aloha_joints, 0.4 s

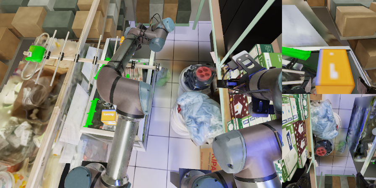R joints -72 -54 -113 -78 82 15, 373 -323 418, 46 -1 -89, -1 100 -2, 88. L joints -104 -151 -46 -79 140 82, 820 131 88, 12 75 -65, 99 -14 1, 87. Camera 79 -42 984, 39 8 -92, 7 -100 -6
[-1.808, -2.629, -0.810, -1.372, 2.440, 1.435, 0.99, -1.258, -0.941, -1.964, -1.359, 1.423, 0.270, 1.00]

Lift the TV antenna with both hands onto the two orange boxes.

[-1.806, -2.597, -0.776, -1.435, 2.437, 1.438, 1.00, -1.258, -0.941, -1.964, -1.359, 1.423, 0.270, 1.00]
